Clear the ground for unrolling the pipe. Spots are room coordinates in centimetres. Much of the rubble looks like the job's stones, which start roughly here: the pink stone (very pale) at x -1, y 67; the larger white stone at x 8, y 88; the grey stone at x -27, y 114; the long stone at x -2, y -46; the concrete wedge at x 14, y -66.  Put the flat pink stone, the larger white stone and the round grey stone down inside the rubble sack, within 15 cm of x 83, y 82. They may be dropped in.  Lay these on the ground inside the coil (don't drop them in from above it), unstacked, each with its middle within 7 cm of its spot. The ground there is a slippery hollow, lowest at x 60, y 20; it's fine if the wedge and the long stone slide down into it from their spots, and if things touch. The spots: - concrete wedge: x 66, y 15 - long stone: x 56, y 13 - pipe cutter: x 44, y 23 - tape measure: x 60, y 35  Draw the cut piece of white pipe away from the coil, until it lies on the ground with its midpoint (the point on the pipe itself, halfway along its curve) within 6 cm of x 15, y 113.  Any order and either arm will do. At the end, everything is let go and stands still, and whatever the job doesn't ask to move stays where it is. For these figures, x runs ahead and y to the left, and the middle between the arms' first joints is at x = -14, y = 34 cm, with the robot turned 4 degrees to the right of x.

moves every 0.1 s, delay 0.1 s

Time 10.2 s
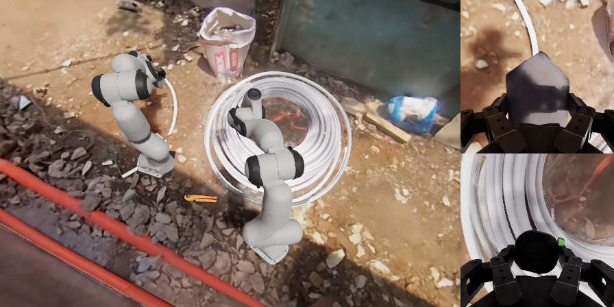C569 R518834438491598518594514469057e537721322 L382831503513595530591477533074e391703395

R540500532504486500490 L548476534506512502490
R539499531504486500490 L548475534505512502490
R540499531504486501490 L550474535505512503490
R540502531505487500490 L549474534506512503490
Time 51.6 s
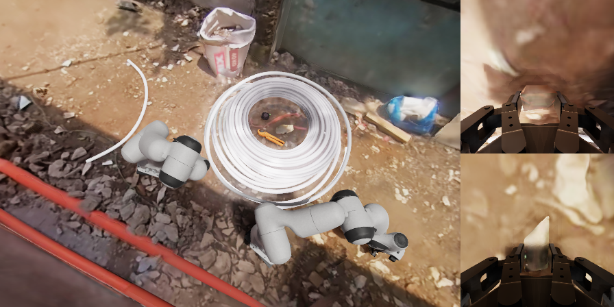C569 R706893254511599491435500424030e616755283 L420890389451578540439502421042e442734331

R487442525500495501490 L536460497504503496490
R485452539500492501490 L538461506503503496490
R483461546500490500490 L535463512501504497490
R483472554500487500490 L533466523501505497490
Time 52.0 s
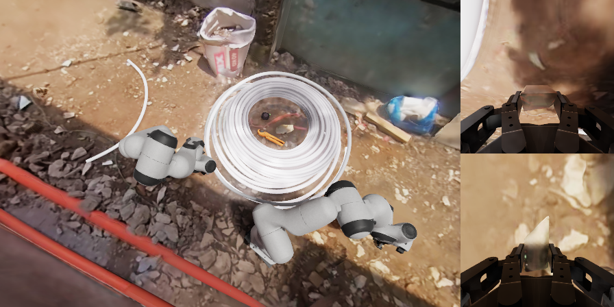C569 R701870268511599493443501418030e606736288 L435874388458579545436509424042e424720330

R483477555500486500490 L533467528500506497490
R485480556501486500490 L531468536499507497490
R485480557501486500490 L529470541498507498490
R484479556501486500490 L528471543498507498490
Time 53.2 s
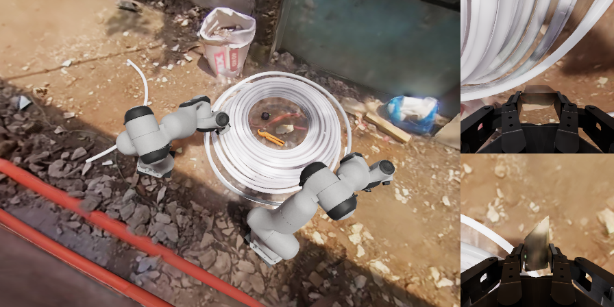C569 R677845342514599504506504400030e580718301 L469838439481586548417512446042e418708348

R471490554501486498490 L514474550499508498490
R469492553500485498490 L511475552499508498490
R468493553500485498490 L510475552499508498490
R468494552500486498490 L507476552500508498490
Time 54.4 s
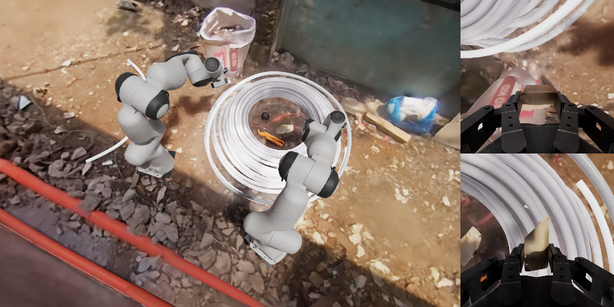C569 R632838411518597517567501426030e565721316 L474811497503587549406519473042e411704386

R465499551499487497490 L500481548501507498490
R465499552499487496490 L501480550501507498490
R464499553500487496490 L499478554501507498490
R465501552500487496490 L503479554501508498490
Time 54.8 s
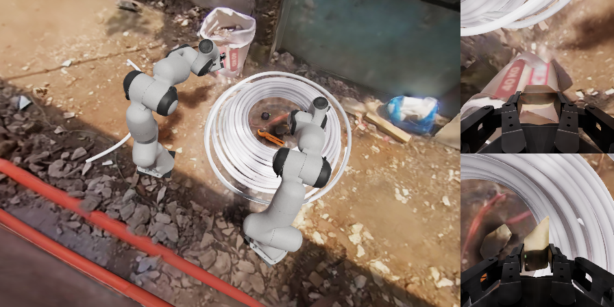C569 R617838430519596520580497440030e562725323 L472804515509586550404521481042e417706391

R466504552499486496490 L505481554501508498490
R469517550500487495490 L507482555502508499490
R471528548500489495490 L510482556503508499490
R482547536501492496490 L517484555504509499490
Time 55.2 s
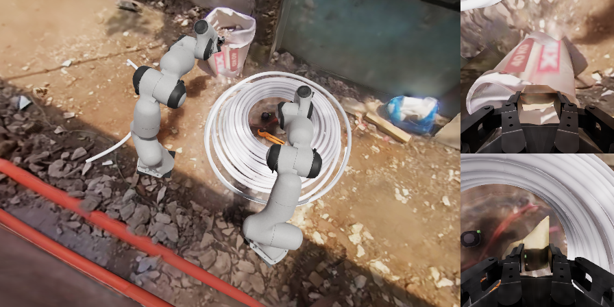C569 R600842454520595524591491460030e558738334 L473794540517584551403523494042e424714404

R491555528502494497490 L520487555504509500490
R503562514503497497490 L529492552505508501490
R506563509503499497490 L535495549506508502490
R506560506502500497490 L538505543507508502490
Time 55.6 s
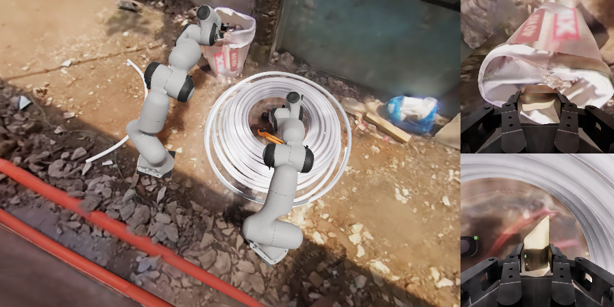C569 R596867463522593528594488467030e558757344 L482789562523581554403522509042e429727419

R505557506502500498490 L536512540506507502490
R505547505 L527522532504505502490
R506539504502501498490 L522527526503503501490
R504525504 L514533517502502501490
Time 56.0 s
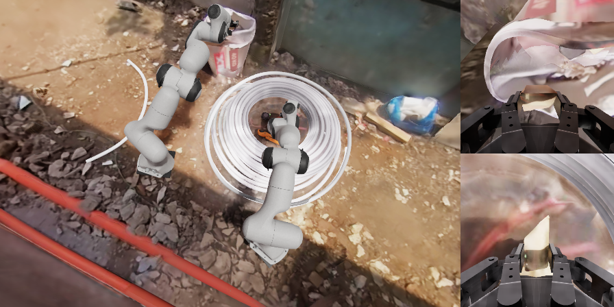C569 R598890463524592530593487466030e559776347 L495796576526578558403518519042e434747432

R500518504 L510536513
R500514503 L505533507
R502514501 L503527505500500500490
R501513501 L501517503
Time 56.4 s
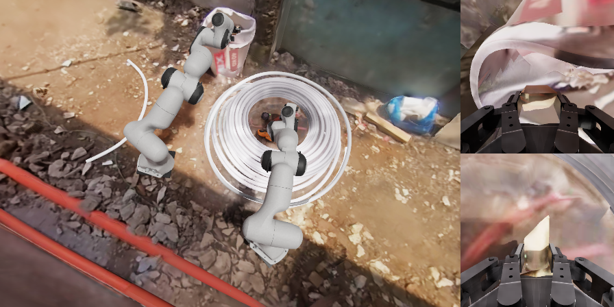C569 R599898464525592531593486466030e559785347 L498811581526577558404517520042e435760438

R499511501 L501511503
R499505502 L501505502
R500502501 L501502501
hold
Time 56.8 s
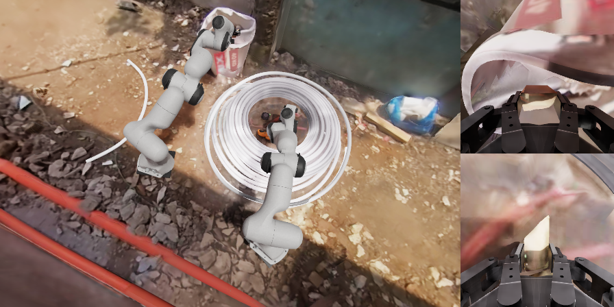C569 R599902464525592531593486466030e559790347 L498816581526578557404516521042e435763439

hold
hold
hold
hold
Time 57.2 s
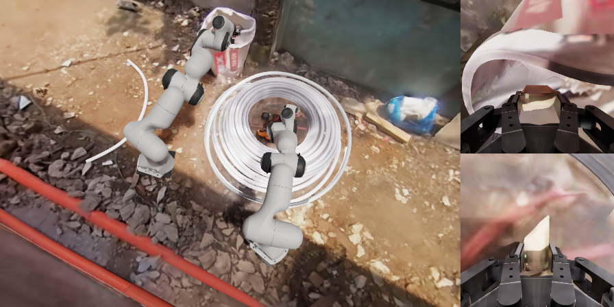C569 R599901464525592531593486466030e559790347 L499815581526578558404517520042e435764439

hold
hold
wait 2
R500500500500500500530 L500500500499500500530
R500500500500500500530 L500500500499500500530
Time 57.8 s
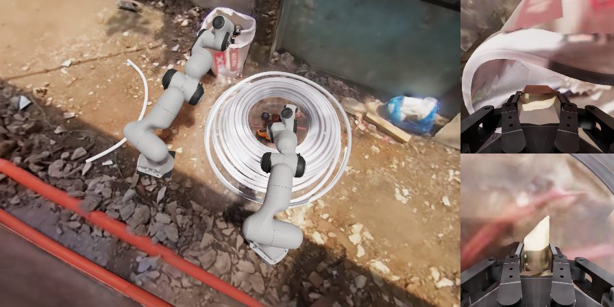C569 R599901464525592531593486466030e559790347 L499815581526577558404517520042e435764439

R500500500500500500530 L500500500500500500530
R500501500500500500522 L500501499500500500521
R499491499500500500514 L499493498500500500512
R498482499500500501505 L499483498
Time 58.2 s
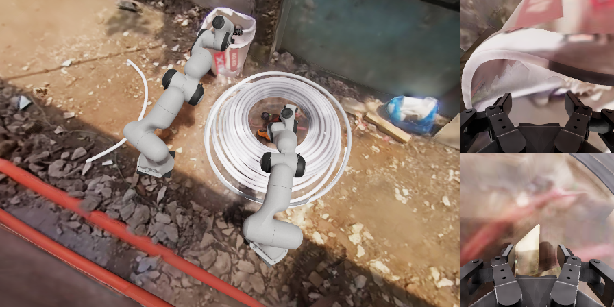C569 R599901464525592531593486466057e559788347 L499815581526577558404517520070e434763439

R495463498499500501500 L496465497
R493452496498499502500 L495458496501500500500
R492443494497499502500 L487450498
R492440494497500503500 L482448499501500500500
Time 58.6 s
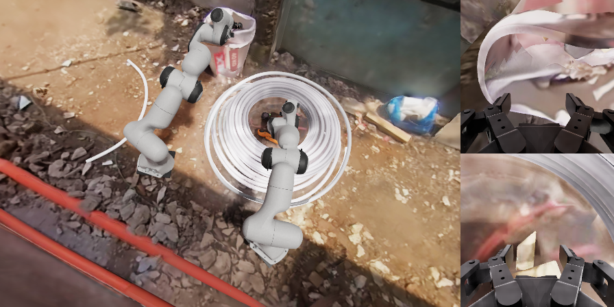C569 R598888465525592531593487466060e558777347 L498802581526576559404517521072e434757437

R493444494497500502500 L474454504
R492448494497499502500 L472461506501500500500
R493459495498499502500 L473475506
R494466496 L478481505
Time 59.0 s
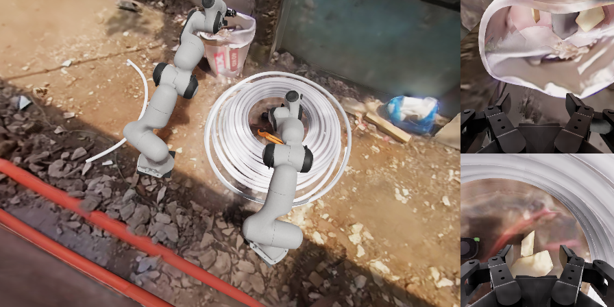C569 R595861463522594527593488466060e557755343 L487781583526575561404517520072e429746435

R497479497499499501500 L486489503
R497487497 L491492503
R498495498 L497497501
R498499499
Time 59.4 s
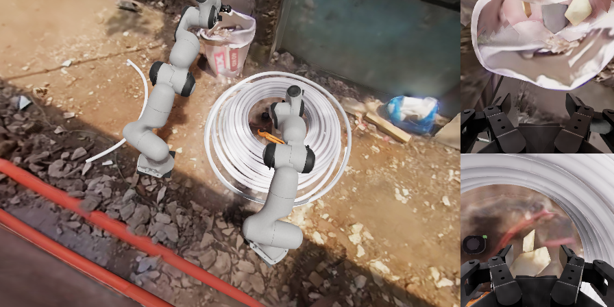C569 R594852463521594526593488466060e557749341 L481776584526575561404517520072e426744436

hold
hold
hold
hold
hold
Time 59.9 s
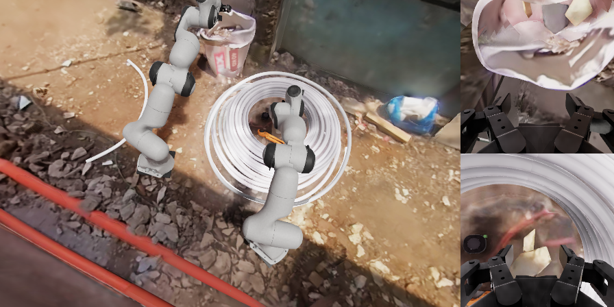C569 R594852463521594526594488467060e557749341 L481776584526575560404517521072e426744436

hold
hold
hold
hold
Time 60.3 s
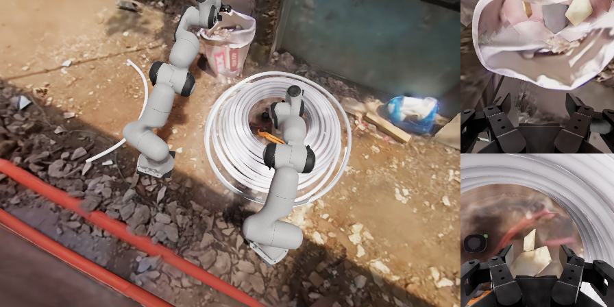C569 R594852463521594526594489467060e557749341 L481775584526575560404517521072e426744436

hold
hold
hold
hold
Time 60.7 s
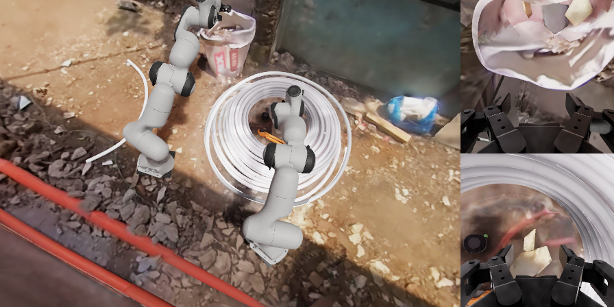C569 R594852462521594526594489467060e557749341 L481775584526575560404517521072e426744436

hold
hold
hold
hold
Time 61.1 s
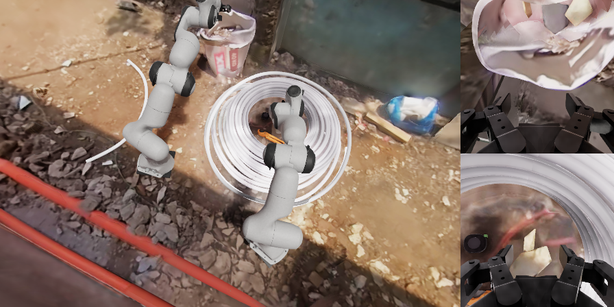C569 R593852462521594526594489467060e557749341 L481775584526575560404517521072e426744436

done
